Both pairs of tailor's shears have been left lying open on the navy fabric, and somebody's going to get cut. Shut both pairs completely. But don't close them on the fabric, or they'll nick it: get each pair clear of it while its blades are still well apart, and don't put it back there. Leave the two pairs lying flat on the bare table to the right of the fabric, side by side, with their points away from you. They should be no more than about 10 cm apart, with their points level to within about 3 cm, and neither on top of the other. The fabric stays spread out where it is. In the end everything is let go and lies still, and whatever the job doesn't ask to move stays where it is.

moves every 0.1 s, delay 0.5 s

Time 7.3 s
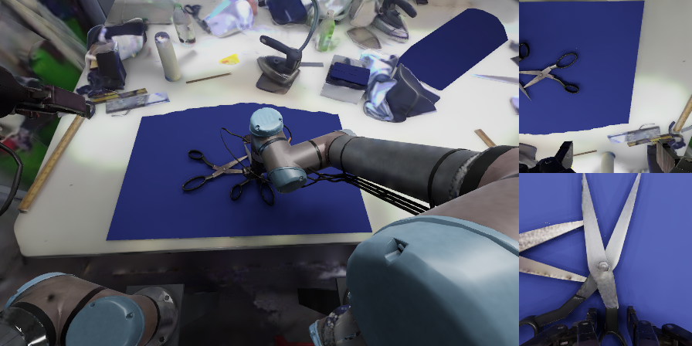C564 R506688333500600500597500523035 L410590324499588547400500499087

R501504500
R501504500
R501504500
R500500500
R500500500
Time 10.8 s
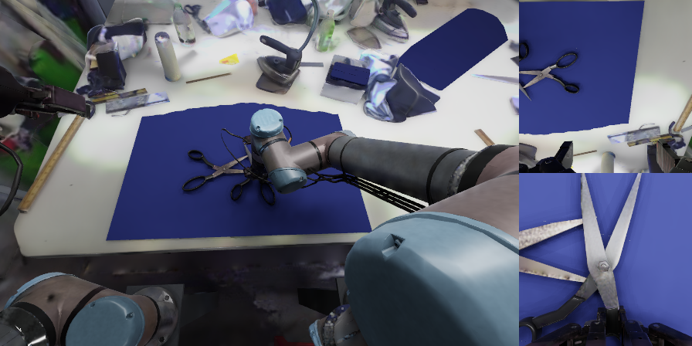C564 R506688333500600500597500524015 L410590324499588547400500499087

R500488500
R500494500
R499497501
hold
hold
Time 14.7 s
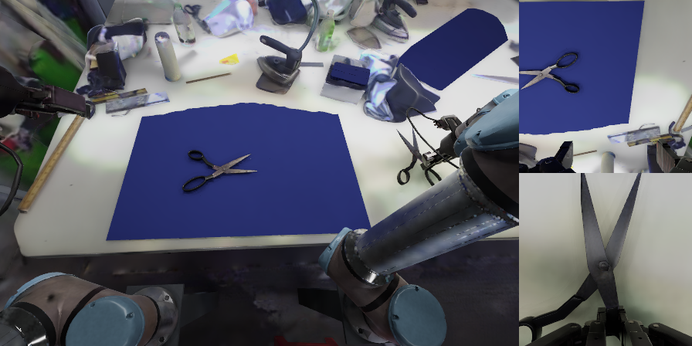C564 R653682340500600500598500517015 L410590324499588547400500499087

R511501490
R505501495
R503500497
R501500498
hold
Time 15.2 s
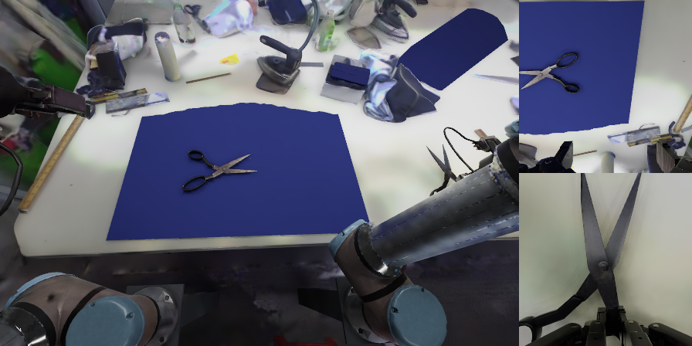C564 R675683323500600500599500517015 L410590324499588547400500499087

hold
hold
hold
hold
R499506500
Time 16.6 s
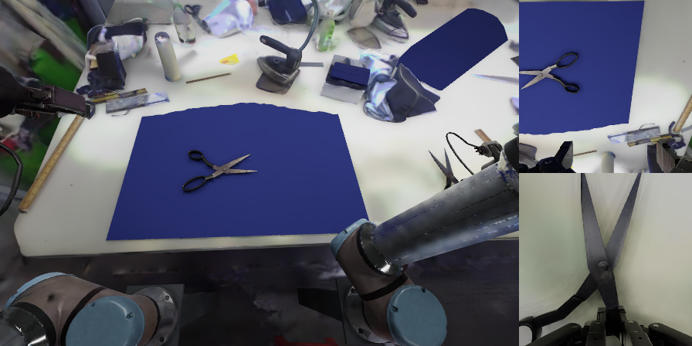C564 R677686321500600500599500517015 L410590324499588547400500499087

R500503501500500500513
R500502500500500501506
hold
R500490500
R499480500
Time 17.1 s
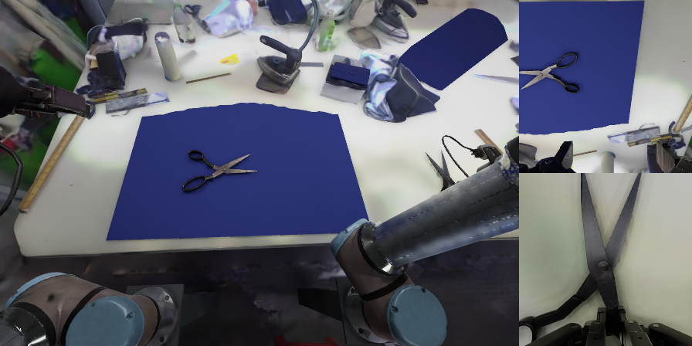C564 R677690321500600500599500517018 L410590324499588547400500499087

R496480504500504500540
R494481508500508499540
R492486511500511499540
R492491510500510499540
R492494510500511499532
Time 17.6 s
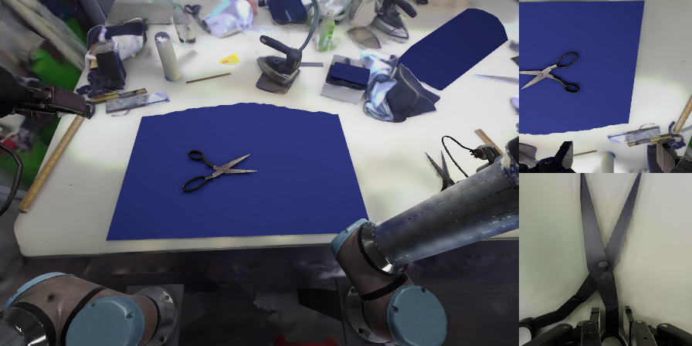C564 R676690321500600500599500517028 L410590324499588547400500499087

R493495509500510500517
R493496510500510500508
R493496509500510500508
R493496509500509500500
R495499507500507500500
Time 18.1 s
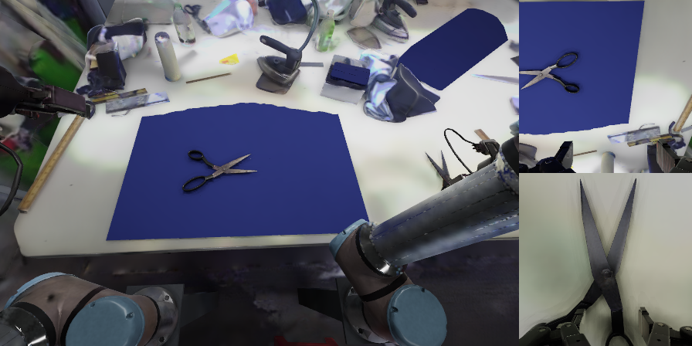C564 R674686323500600500600500509064 L410590324499588547400500499087

R497501505500505499500
R499503503
R500504502
R500505500
R500505500
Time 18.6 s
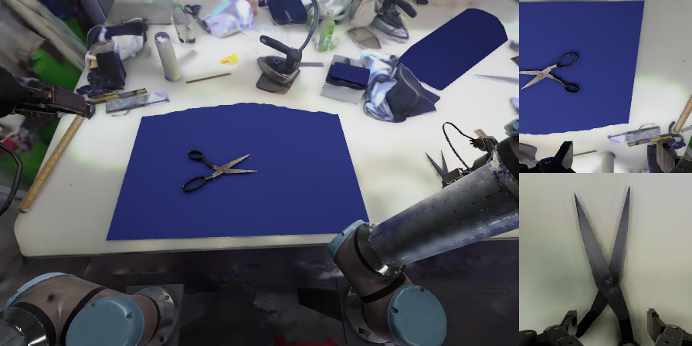C564 R672686326499600500600501499076 L410590324499588547400500499087

R500505500
R500505500
R500504500
R500504499
R500503499
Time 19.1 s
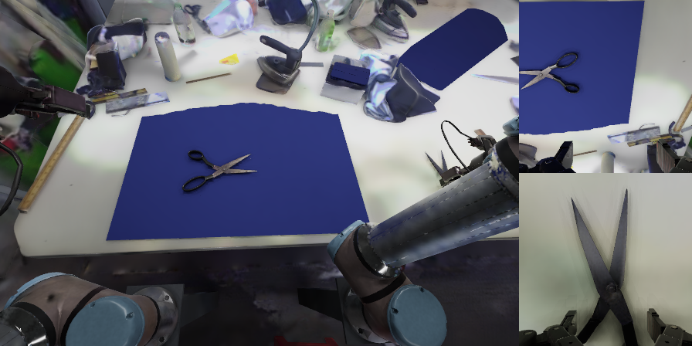C564 R672687327500600500600500496076 L410590324499588547400500499087

R500503499
R500502499
R500503500
R500503500
R500503500
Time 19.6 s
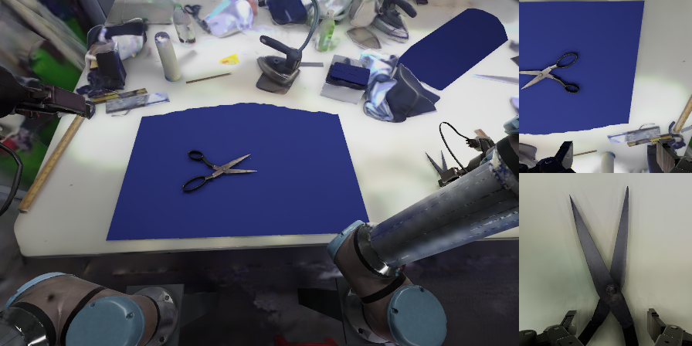C564 R672688327500600500600500496076 L410590324499588547400500499087

R500503500
R500503500
R500502499
hold
hold
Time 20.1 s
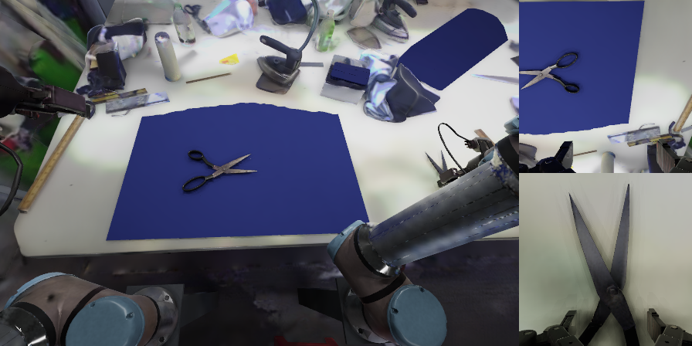C564 R672689327500600500600500496076 L410590324499588547400500499087

hold
hold
R501499500500500500460
R501499500500500500460
R501498500500500500460
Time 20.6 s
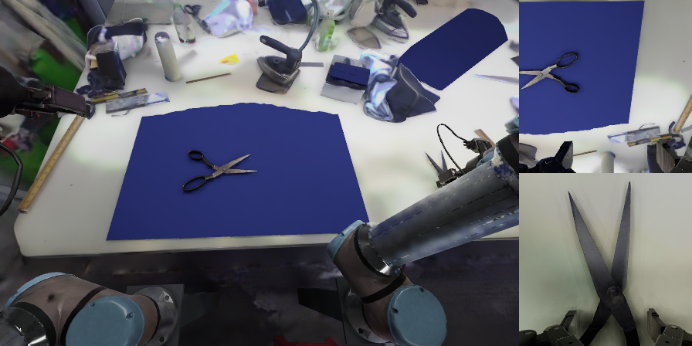C564 R671691327500600500600500496076 L410590324499588547400500499087

R501498500
R501497500500500500460
R500497500500500500460
R500496501500500500464
R500496501500500500464
R500497501500500500473
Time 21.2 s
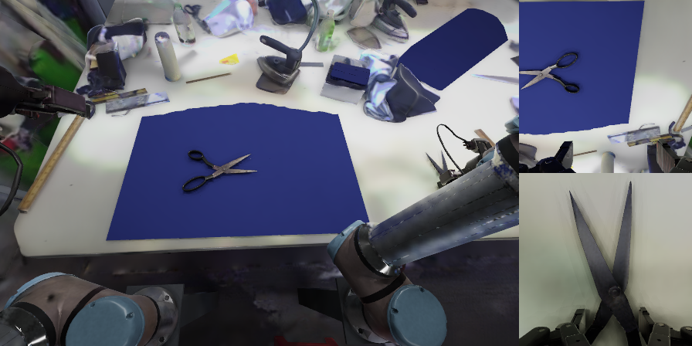C564 R671691327500600500600500496053 L410590324499588547400500499087

R501498501500500500473
R501498501500500500473
hold
hold
hold
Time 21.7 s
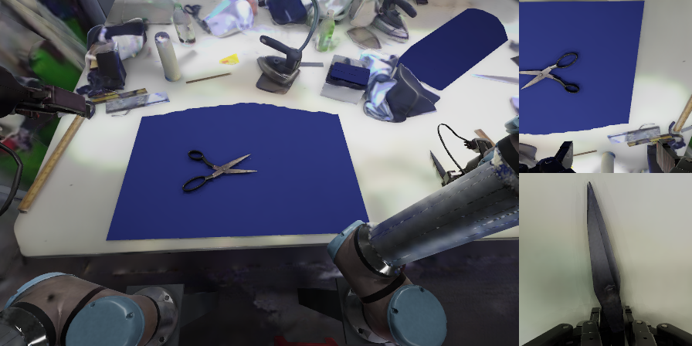C564 R671690327500600500600500496028 L410590324499588547400500499087

hold
hold
hold
R499502500
R499503500
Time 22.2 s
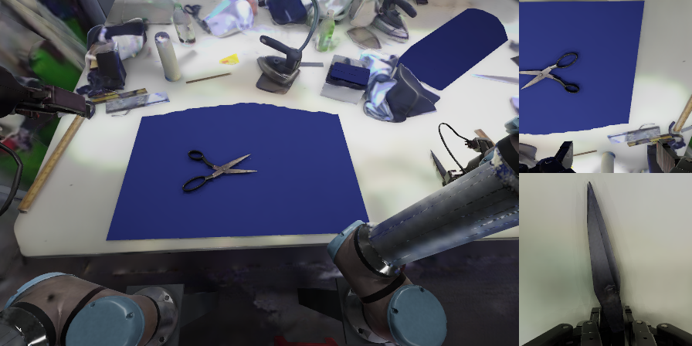C564 R672689327500600500600500496028 L410590324499588547400500499087

R500503500500500500514
R499504499500500500510
R499504499500500500510
R499504499500500500510
R499503499500500500505
R499503499
R499490499
R499477499
R499454499
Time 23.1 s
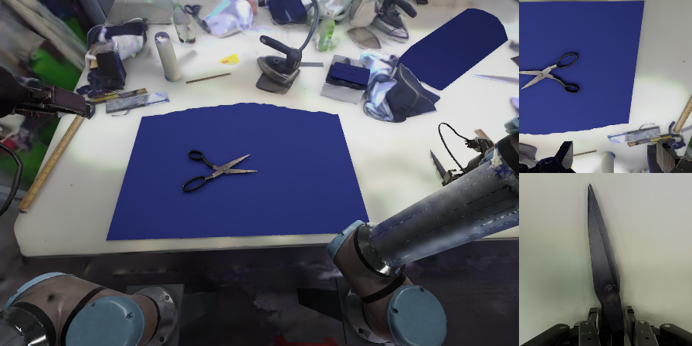C564 R672689327500600500600500496035 L410590324499588547400500499087

R501434500
R501442500
R501456500
R501473500
R501485500
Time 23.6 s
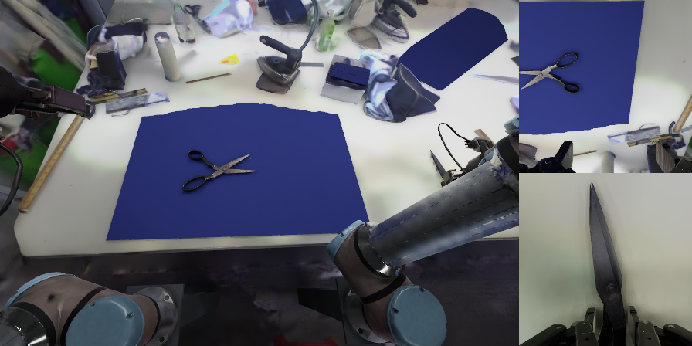C564 R671688327500600500600500496038 L410590324499588547400500499087

R501492500
R501496500
hold
hold
hold
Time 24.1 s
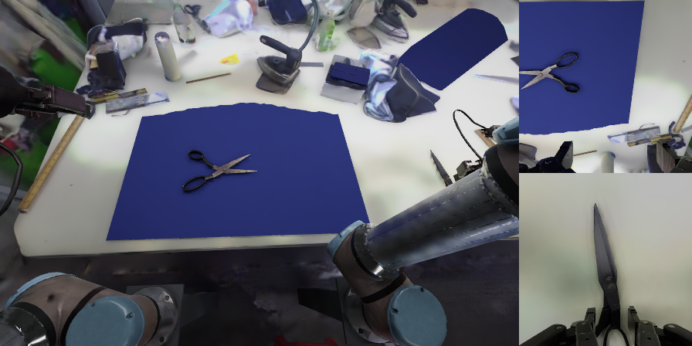C564 R671674327500600500600500496038 L410590324499588547400500499087

R500502500
R500502500
R499502500
R499502500
R499502500
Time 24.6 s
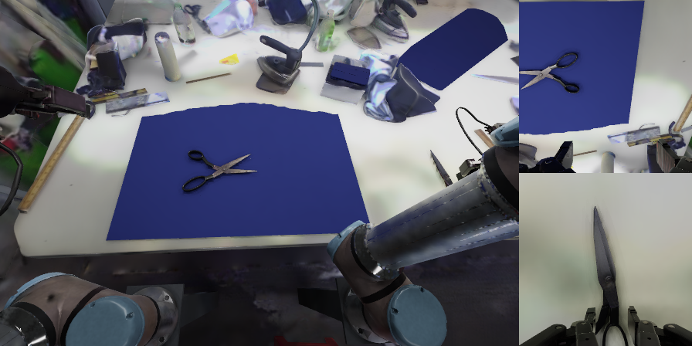C564 R672672327500600500600500496038 L410590324499588547400500499087

hold
hold
hold
hold
hold
R499500501
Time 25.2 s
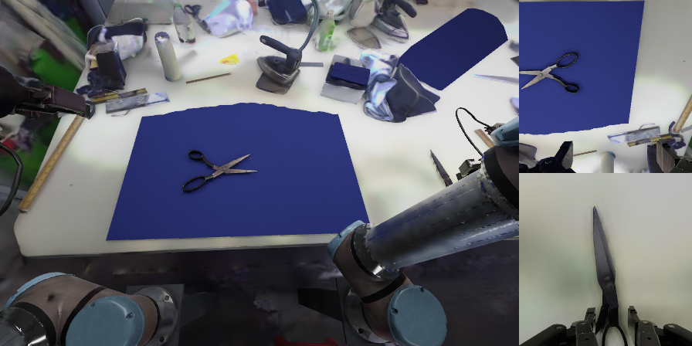C564 R672673327500600500600500496038 L410590324499588547400500499087

R496500504
R492500509500501500500
R487500516500503500500
R481500523500504500500
R475500530500506500500
R468500536500507500500
R460500541500509500500
R453501546500510500500
R445501550500511500500
R438501553500512500500
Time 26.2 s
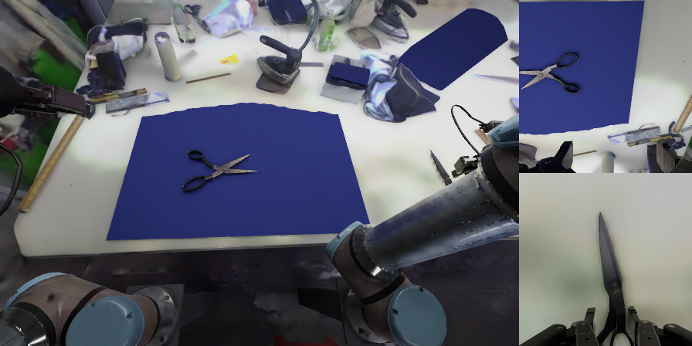C564 R669673330500600500600500494038 L410590324499588547400500499087

R430501554500513500500
R422502555500514500500
R414502555500515500500
R407502554500516500500
R399502552500516500500
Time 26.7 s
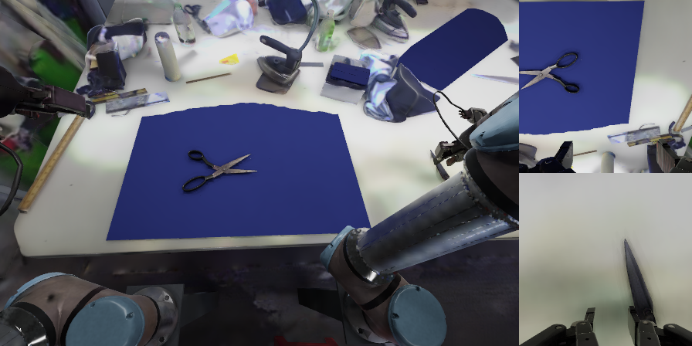C564 R656673343500600500599500484038 L410590324499588547400500499087

R392502549500517500500
R386503545500517500500
R380503540500518500500
R375503534500518500500
R370503527500519500500
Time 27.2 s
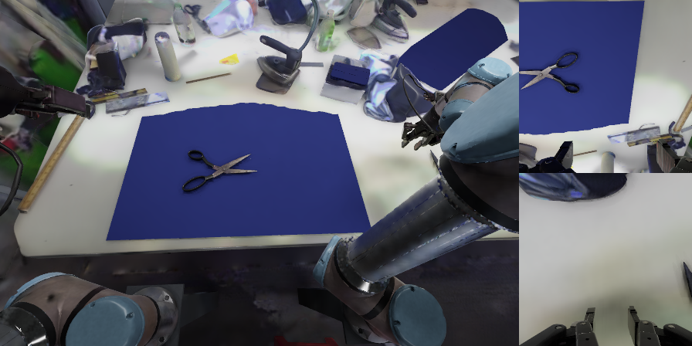C564 R633674360500600500595500470038 L410590324499588547400500499087

R400503518500514500500
R398503512500514500500
R394503507500515500500
R383503502500516500500
R373503496500517500500
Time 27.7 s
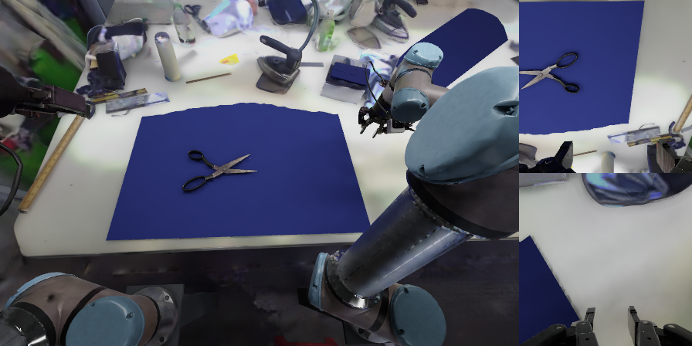C564 R598675374500600500588500453038 L410590324499588547400500499087

R368504489500518500500
R398503489500514500500
R399503483500514500500
R398503477500514500500
R391503470500515500500
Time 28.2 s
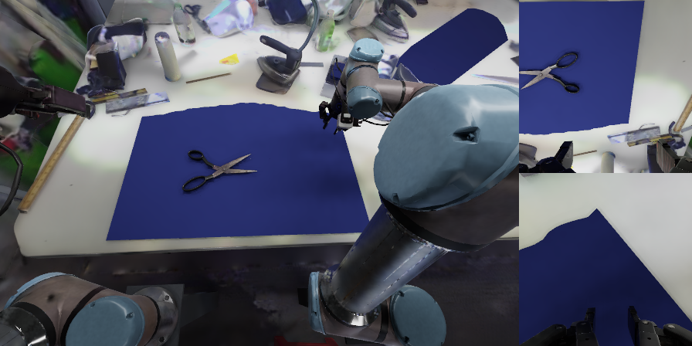C564 R565676378499600499580500439038 L410590324499588547400500499087

R386504464500516500500
R386504458500516500500
R389504453500516500500
R394504449500515500500
R401504447500515500500
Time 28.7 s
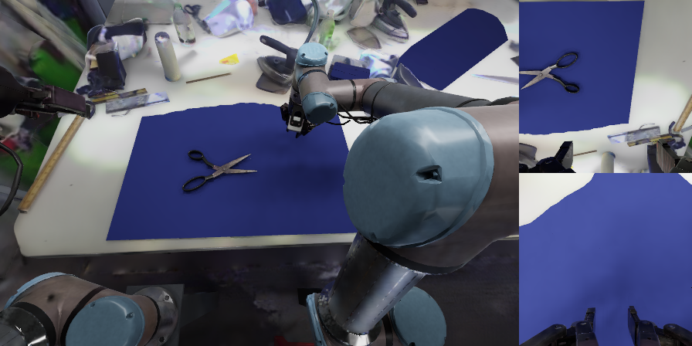C564 R531677374499600499569500427038 L410590324499588547400500499087

R409504445500514500500
R417503446500513500500
R425503447500512500500
R433503450500510500500
R442502454501509500500
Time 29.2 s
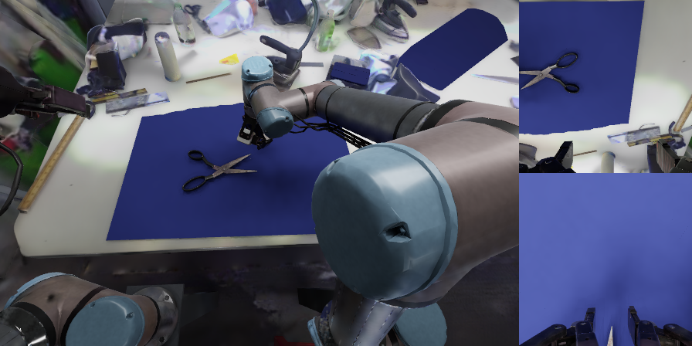C564 R497678362500600499556500417038 L410590324499588547400500499087

R451502459501508500500
R460502465501507500500
R469501473500505500500
R478501480500504500500
R486500488
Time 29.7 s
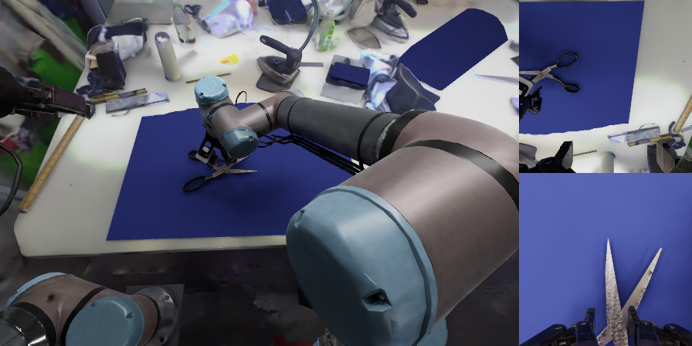C564 R472679346500600499544500410038 L410590324499588547400500499087

R492500493
R496500497
R498500499
hold
hold
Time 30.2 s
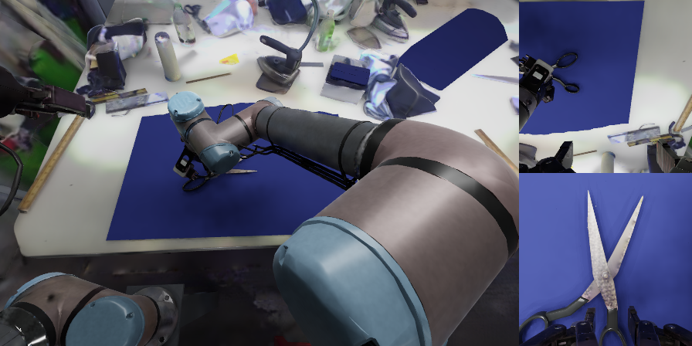C564 R461680336500600500538500408038 L410590324499588547400500499087

hold
hold
R499504500
R498507500
R498509500500499500500
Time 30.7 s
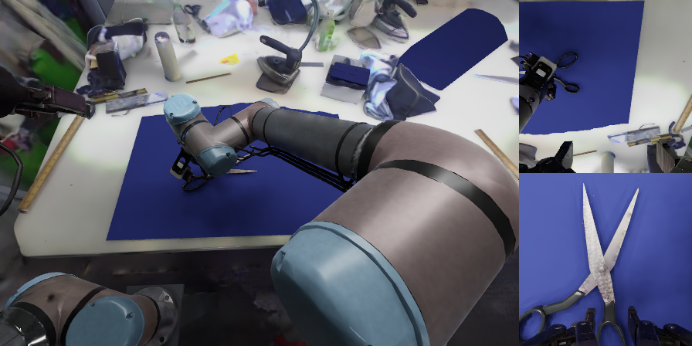C564 R459680335500600500537500407038 L410590324499588547400500499087

R497511499
R498511499
R498510498
R499510498
R500509499
R500509499
R501508499
R501508499
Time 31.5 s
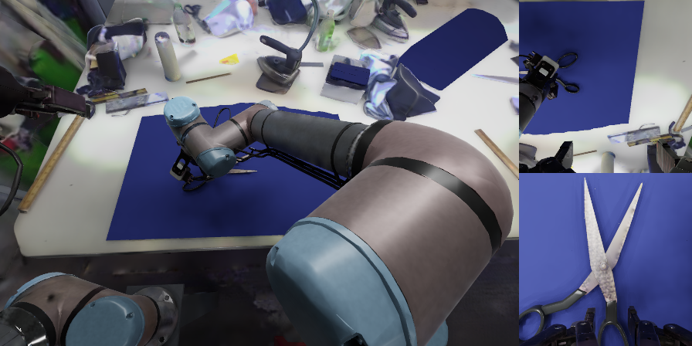C564 R458682335500600500538500407038 L410590324499588547400500499087

R501507499
R501506499
R501506499
R501506499
R501505499
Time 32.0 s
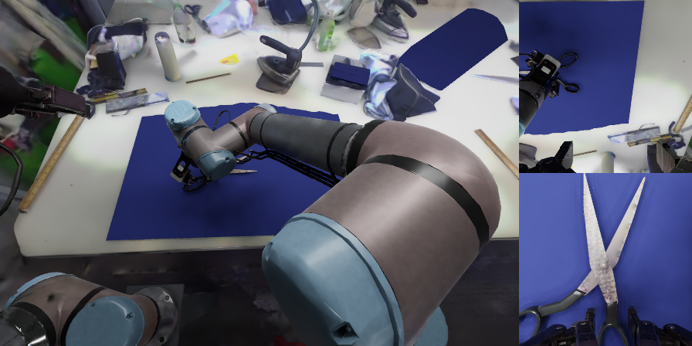C564 R458684335500600500538500407038 L410590324499588547400500499087

R501505499
R501505499
R501505499
R501505499
R500505500
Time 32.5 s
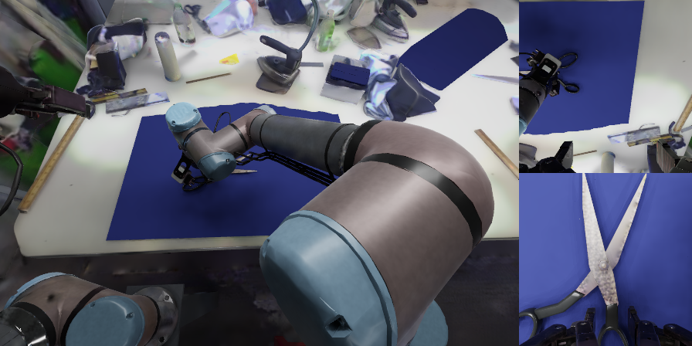C564 R458686335500600500538500407038 L410590324499588547400500499087

R500505500
R500505500
R501504499
R501503499
R501502499
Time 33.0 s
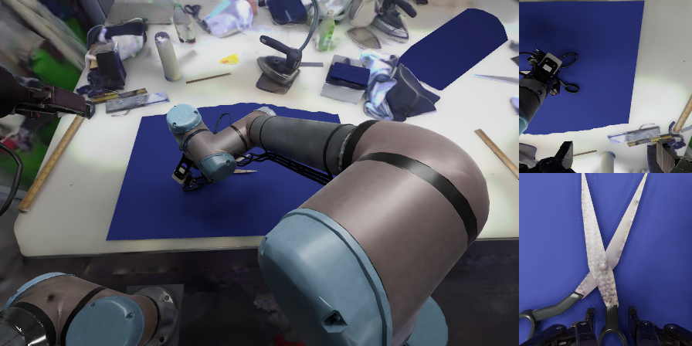C564 R458687335500600500538500407038 L410590324499588547400500499087

R501502499
hold
hold
hold
hold
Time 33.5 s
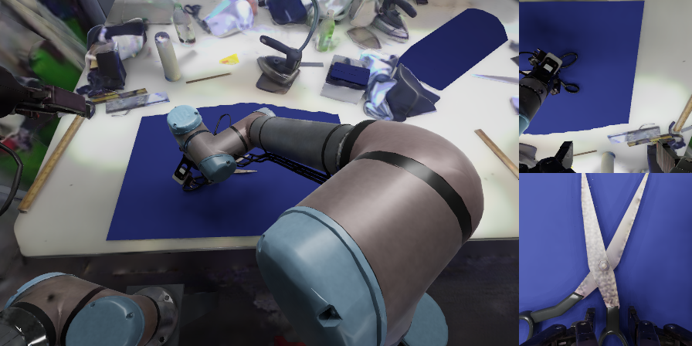C564 R458688335500600500538500407038 L410590324499588547400500499087

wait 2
R500499500500499500463
R500499500500499500463
R500499500500499500463
hold
R500499500500500500478
R500499500500500500486
R500499500500500500486
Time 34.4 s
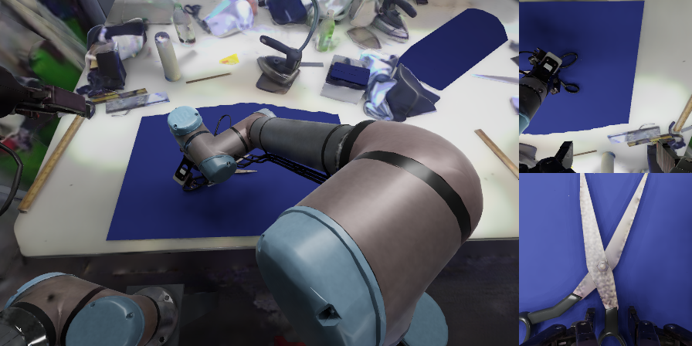C564 R458689335500600500538500408038 L410590324499588547400500499087

R500499500500500500486
R500492501
R500485501
R499463501
R499442502
R499448501
R499460501
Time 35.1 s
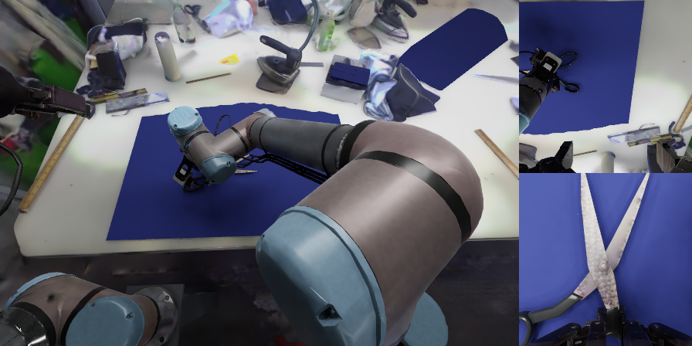C564 R459689334500600499539499408015 L410590324499588547400500499087

R499475501
R499487501
R499494501
hold
R500503500
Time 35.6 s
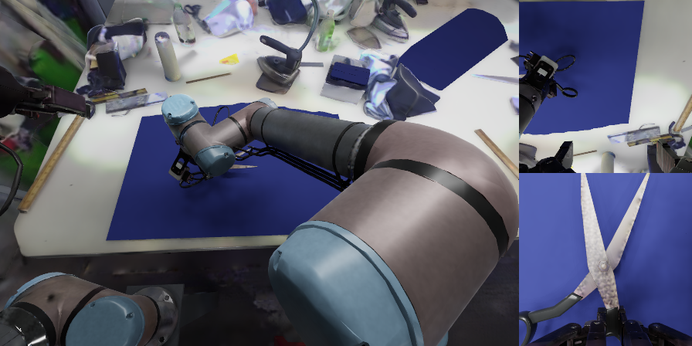C564 R458678335500600499539499408015 L410590324499588547400500499087

R500504500
R500505500
R500505500
R501505499
R501504499
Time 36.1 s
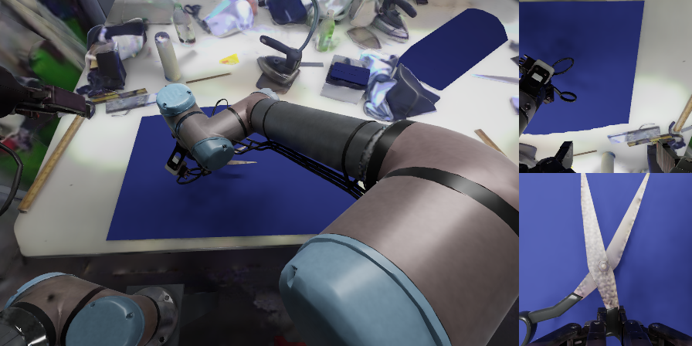C564 R458673335500600499539499408015 L410590324499588547400500499087

R501502499
hold
hold
hold
hold
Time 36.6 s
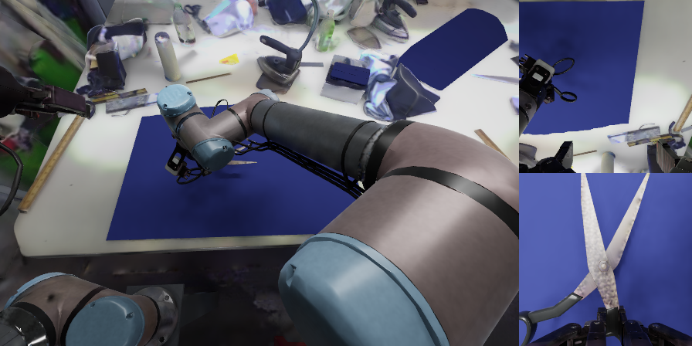C564 R458673335500600500539500408015 L410590324499588547400500499087

R501499501
R504499504
R509499509501498500490
R516499515501497500490
R524499520501495500490
R532499526501493500490
R541499531500492500490
R549500535500490500490
R557500539500489501490
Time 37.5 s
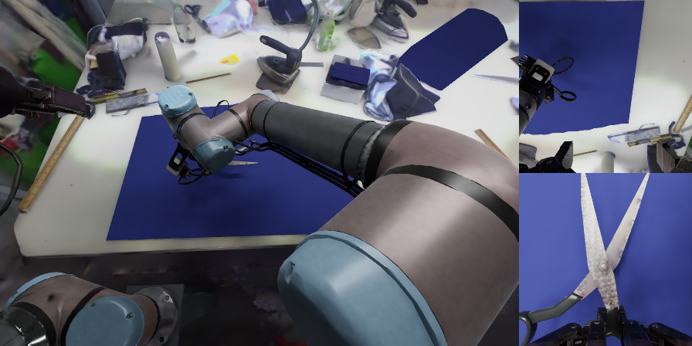C564 R459674335500600499539499408015 L410590324499588547400500499087

R564500541500488501490
R571500543500487501490
R578501543500486501490
R585501542500484500490
R591501541500483500490
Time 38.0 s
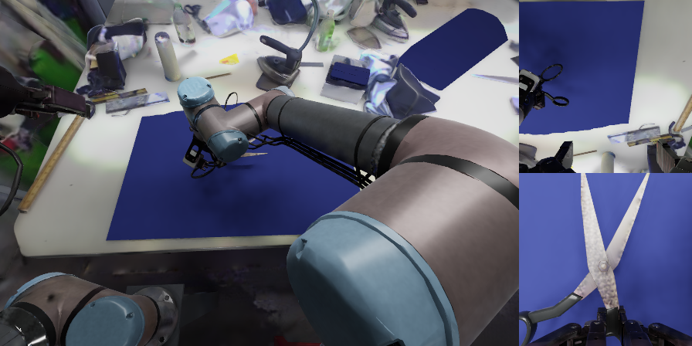C564 R469674343500600499546499411015 L410590324499588547400500499087

R597501538500482500490
R602501535501482501490
R607502531501481501490
R611502527501480501490
R614502521501480501490
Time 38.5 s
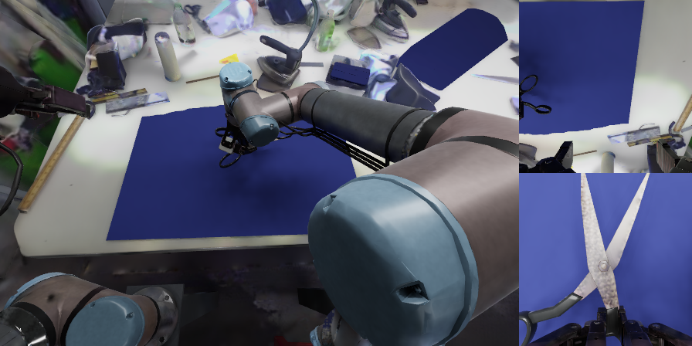C564 R491675355500600499558499418015 L410590324499588547400500499087

R616503516500479500490
R617503510500479500490
R618503503500479500490
R618503497501479500490
R617503490501478500490
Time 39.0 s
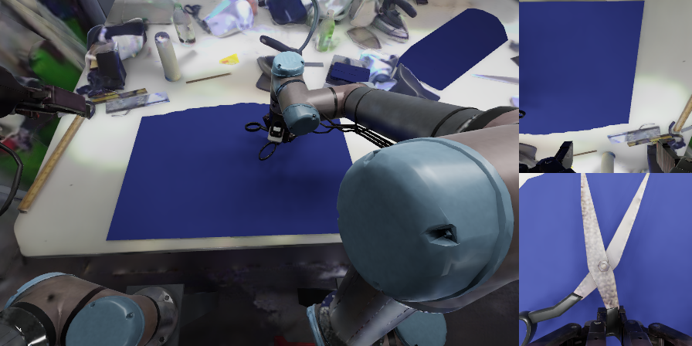C564 R522676365500600499572500431015 L410590324499588547400500499087

R615504484501478500490
R612504478501478500490
R608504473501479500490
R604504468501479500490
R599504464501479500490
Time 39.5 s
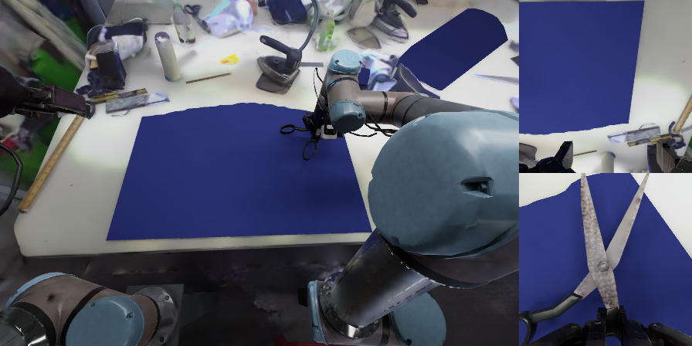C564 R557677368499600499586500449015 L410590324499588547400500499087

R594504460500480500490
R589504457500480500490
R583504455500481500490
R577504453501481500490
R571504452501482500490
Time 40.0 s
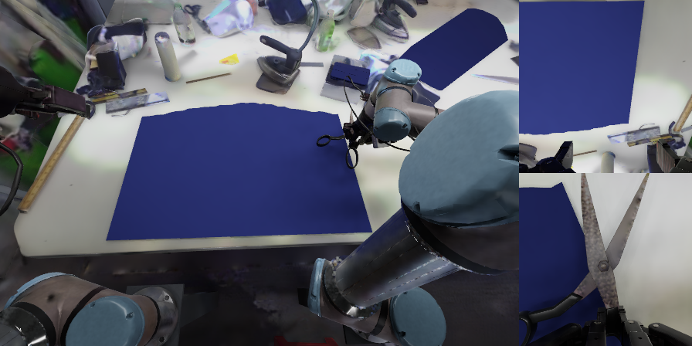C564 R591678361500600499595500469015 L410590324499588547400500499087

R565504452501483500490
R559504453501484500490
R553504454501485500490
R548504456501485500490
R542504459500487499490
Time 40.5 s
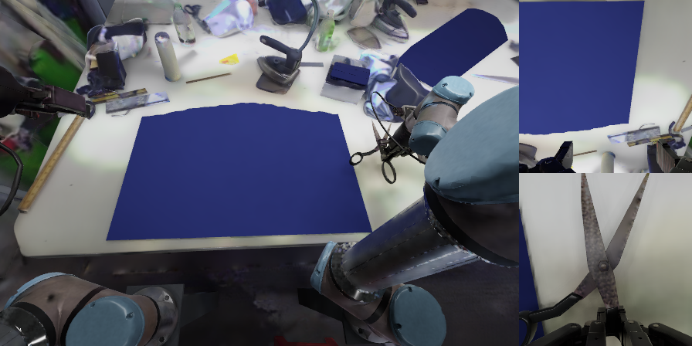C564 R617680348499600499599500489015 L410590324499588547400500499087

R536503462500488499490
R531503466500489499490
R526502470500491499490
R521502475500492500490
R517501480500494500490
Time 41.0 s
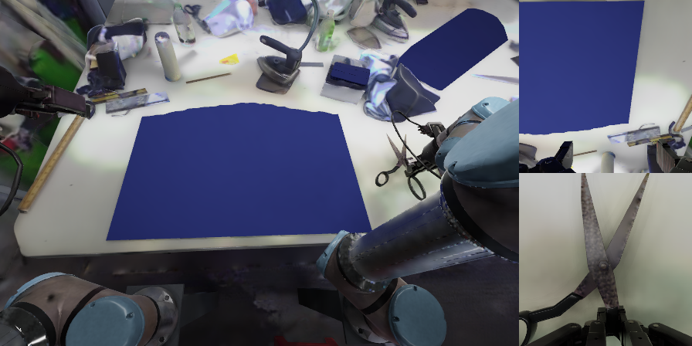C564 R635681333499600500600501506015 L410590324499588547400500499087

R512501486501496500490
R508500491
R504500495
R502499498
hold
